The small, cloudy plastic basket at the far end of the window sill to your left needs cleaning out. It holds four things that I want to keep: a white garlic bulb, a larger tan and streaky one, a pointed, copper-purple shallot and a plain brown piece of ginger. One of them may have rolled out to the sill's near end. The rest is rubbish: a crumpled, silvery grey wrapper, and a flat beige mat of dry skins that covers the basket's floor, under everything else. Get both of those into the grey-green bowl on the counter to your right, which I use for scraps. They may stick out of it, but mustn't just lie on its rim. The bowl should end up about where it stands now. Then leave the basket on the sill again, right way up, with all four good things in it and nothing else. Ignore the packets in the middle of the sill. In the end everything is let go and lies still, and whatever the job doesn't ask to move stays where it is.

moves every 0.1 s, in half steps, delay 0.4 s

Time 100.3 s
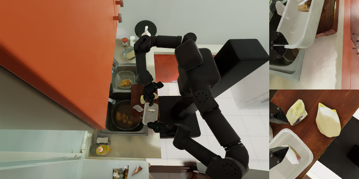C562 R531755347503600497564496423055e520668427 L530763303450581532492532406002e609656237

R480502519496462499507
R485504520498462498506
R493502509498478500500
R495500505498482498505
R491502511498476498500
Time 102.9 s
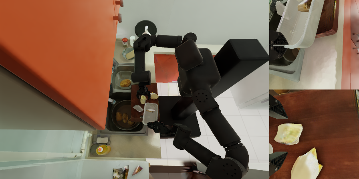C562 R524767361508599494599491491075e520666427 L530763303450581532492532406002e609656237

R502502500500500500460
R500502500500500500460
R500502500500500500460
R502502500500500500460
R502502500500500500460
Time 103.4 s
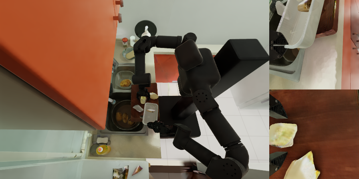C562 R524773362508600494599492491072e520668426 L530763303450581532492532406002e609656237

R502502500500500500460
R502452500
R502404500
R489404495
R488432498e500432502
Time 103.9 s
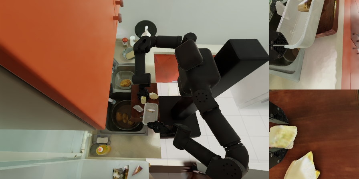C562 R524773362508600494599492491053e520667426 L530763303450581532492532406002e609656237

R494468501e500454498
R490486503
hold
hold
hold
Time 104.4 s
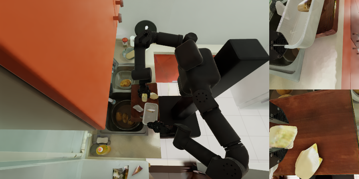C562 R524757361509599494599491491053e520657427 L530763303450581532492532406002e609656237

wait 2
R510498470490502501490
R520496441482504502490
R525494432478504501490
R523494432478504501490
R525496430476504501490
R525496430476504501490
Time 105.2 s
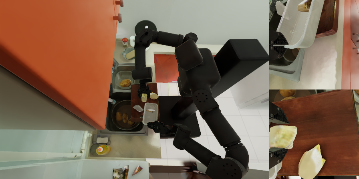C562 R525756358507599490599492491053e520656427 L530763303450581532492532406002e609656237

R523496432478504501490
R523494430478504501490
R523494430478504501490
R525498430476504501490
R525502430476504501490
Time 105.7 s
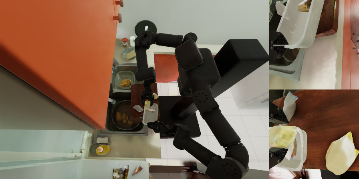C562 R531755338504595468599492488053e520662427 L530763303450581532492532406002e609656237

R521524445486502500490
R514540456
R506546471
R503542479
R500530488
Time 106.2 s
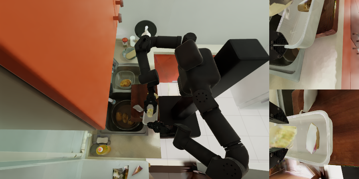C562 R535755322501588452599491487053e520670426 L530763303450581532492532406002e609656237

R501520492
R499510494500502500514
R500504498498502500510e503514504
R498502498498502500508e503512504
hold
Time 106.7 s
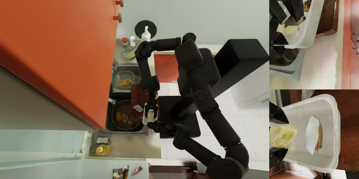C562 R537763316501587451599491487053e522676420 L530763303450581532492532406002e609656237

hold
hold
hold
R505502523508498499500
R508502545516498498500
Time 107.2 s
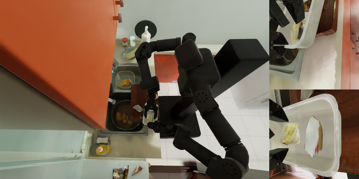C562 R536764315500587450599492486061e522677420 L530763303450581532492532406002e609656237

R509510553526498496483
R507518552532496496483
R504518542530496498477
R499516538528498498485
R499512535522498499491e520576487
R510506517511502494500
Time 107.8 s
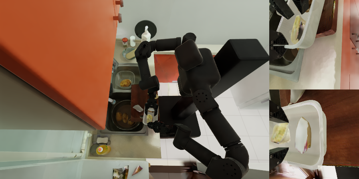C562 R538766324503593462599491486053e522676419 L530763303450581532492532406002e609656237

R505500509508500497500
R499500504
R492452501
R488404500500502502500
R477410495499500506500
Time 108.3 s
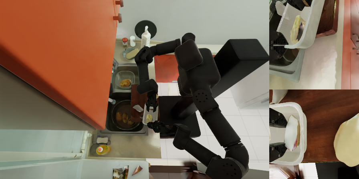C562 R540769334506598481599491487035e524682413 L530763303450581532492532406002e609656237

R479438497e486428504
R488472500e490452503
R486490502
R494502503
R496500501
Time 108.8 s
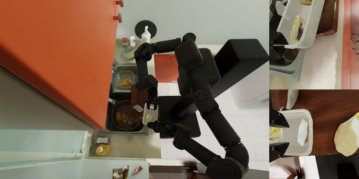C562 R540753334508598481599490486035e522673413 L530763303450581532492532406002e609656237

R494500501
R494500501
R496500501
hold
hold
R499502510502518500500
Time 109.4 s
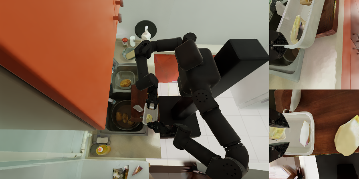C562 R539752334506598481599491487035e521669414 L530763303450581532492532406002e609656237

R503504522504534497500
R504506532505538495507
R504506532505538495507
R504504530506538497510
R508504529506538497506
R510506529505538495508
R510506531505538495506
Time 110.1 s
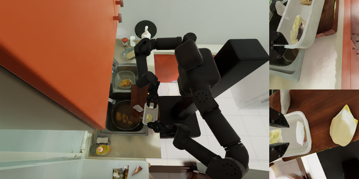C562 R539752338503598482593490464037e520669420 L530763303450581532492532406002e609656237

R510506529503538495508
R512506529503538494506
R512506529505538493507
R512504529505540495505
R514504526505538495508
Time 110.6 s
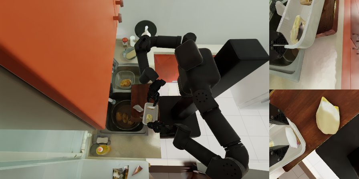C562 R539753344500599486574491433049e521671431 L530763303450581532492532406002e609656237

R514504528505538495506
R512504527503538495508
R514504526503538494506
R512504527505538495508
R510502525503538495505
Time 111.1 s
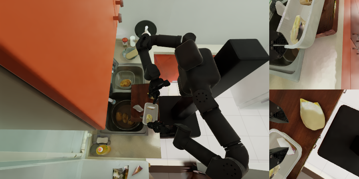C562 R541754351499600491545493411058e524676441 L530763303450581532492532406002e609656237

R511502523503538495507
R510504525505540495505e504498514
R511504525503538495508e501492508
R508502527504538497506
R508502525506536497508
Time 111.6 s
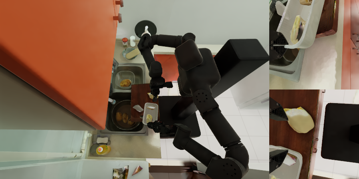C562 R542755358500600496510496401068e527681448 L530763303450581532492532406002e609656237

R511504523505532495506
R510504515501522496500e496492499
R508504513502518498506e494484497
R500500512502516500505
R505500509502514498500
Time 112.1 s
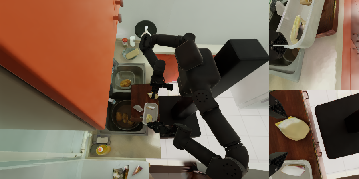C562 R543755365502600500474500403077e528682450 L530763303450581532492532406002e609656237

R505502509502516498500
R503502508502514500500e495490493
R505502507502510498500e493486493
R503498506502508500500
hold
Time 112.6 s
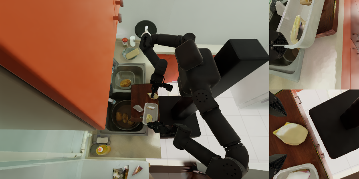C562 R544756368504600501458502409084e528682450 L530763303450581532492532406002e609656237

hold
hold
hold
R494522499487494506500
R486542500474488514500
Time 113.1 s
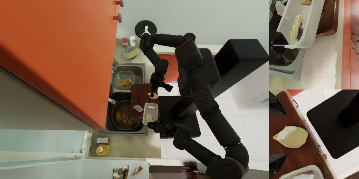C562 R545756370505600502451504413084e528681451 L530763303450581532492532406002e609656237

R496560513485494506500
R504564514
R503550504
R502536502
R502520500
R500510500
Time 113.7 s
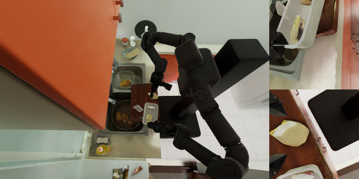C562 R543764370498599490456490411084e532683457 L530763303450581532492532406002e609656237

R500504498500500500460
R500502498500500500460
R500502500500500500460
R495500497498500502460
R498500498498500502460
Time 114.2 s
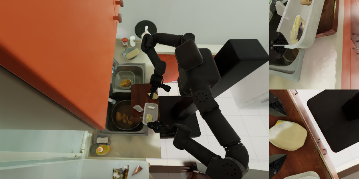C562 R543770370499600491456491411077e533685457 L530763303450581532492532406002e609656237

R498502498498500500460
R498454498
R498406498
R493408495498500502460
R491434495498500502467
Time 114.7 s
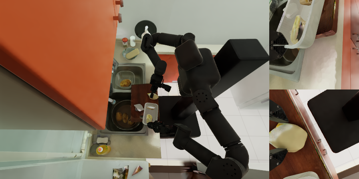C562 R544770370499600491456491410060e533685457 L530763303450581532492532406002e609656237

R496468499498502502478
R495488497498502502490
hold
hold
hold
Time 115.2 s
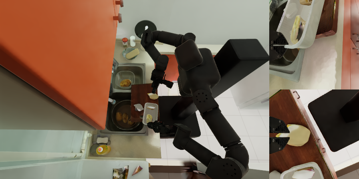C562 R544754370499600491456492411005e531679458 L530763303450581532492532406002e609656237

R500510500504498497522
R502520498508498497522
R501524496510498497540
R504526497511498494529
R504526497511498494540
R503526495510496497529
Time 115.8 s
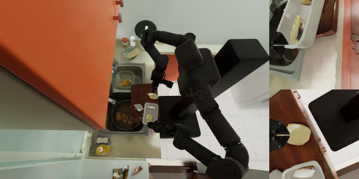C562 R543754370499600492456493410009e530679457 L530763303450581532492532406002e609656237

R504534497506498497540
R504542499504500497529
R502550500502500498520
R502552500500498500508
R502546502
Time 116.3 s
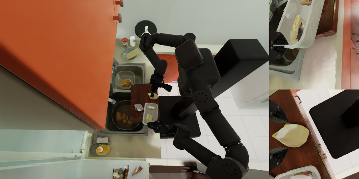C562 R544760369503600501458502409063e528681450 L530763303450581532492532406002e609656237

R504536501
R502520500
R500510500
R500504498500500500460
R500502500500500500460
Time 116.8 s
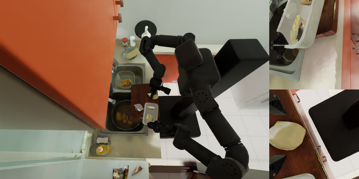C562 R544771369503600502458503409088e529685449 L530763303450581532492532406002e609656237

R500502500500500500460
R500502500500500500460
R500502500500500500460
R500502500500500500460
R500454500
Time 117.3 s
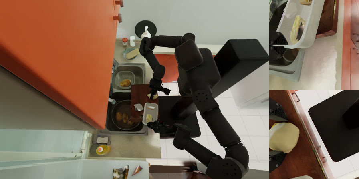C562 R544773369503600502458503409065e529686448 L530763303450581532492532406002e609656237

R500406500
R493404493
R493430493
R498466498e492474499
R498486498e494482499
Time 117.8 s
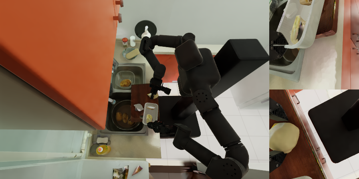C562 R545765370504600503458505409066e528684448 L530763303450581532492532406002e609656237

R498494500
hold
hold
hold
hold
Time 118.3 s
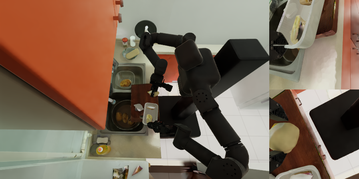C562 R544757369503600502458503409066e526678448 L530763303450581532492532406002e609656237

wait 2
R496492472
R494482442
R490478429
R490486429502498500490
R488496427e485488419
R488498425502496502490e489486421
R484496426
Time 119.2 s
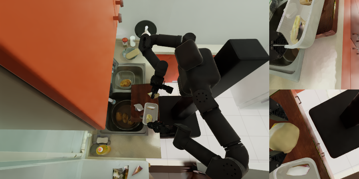C562 R544754362503600503459504409066e524678441 L530763303450581532492532406002e609656237

R488498425502496502490
R488500427
R491512435502498500490
R494524442504498499490
R509546464e580672495
